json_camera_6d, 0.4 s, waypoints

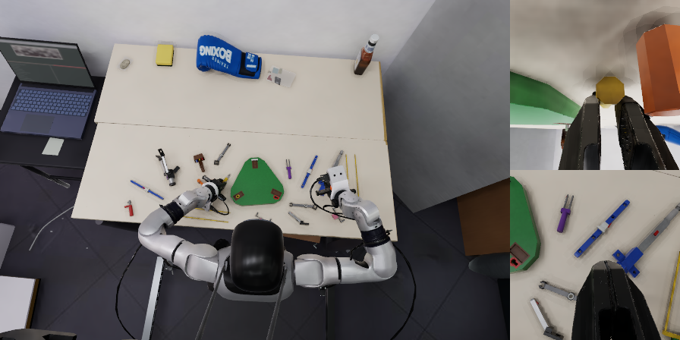R 236 44 962, -20 -34 92, 96 -25 12, 0. L -121 46 1110, 36 -26 90, -82 -54 17, 11. Camera 1079, 1 -33 -94
{"right": {"position": [0.236, 0.044, 0.962], "rotation": [-0.193, -0.905, -0.379, 0.960, -0.253, 0.116], "gripper": 0.000}, "left": {"position": [-0.121, 0.046, 1.110], "rotation": [-0.439, 0.802, 0.404, -0.824, -0.539, 0.174], "gripper": 0.011}}

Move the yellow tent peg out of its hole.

{"right": {"position": [0.238, 0.042, 0.961], "rotation": [-0.189, -0.904, -0.384, 0.962, -0.249, 0.115], "gripper": 0.000}, "left": {"position": [-0.123, 0.048, 1.104], "rotation": [-0.433, 0.803, 0.409, -0.823, -0.537, 0.184], "gripper": 0.023}}
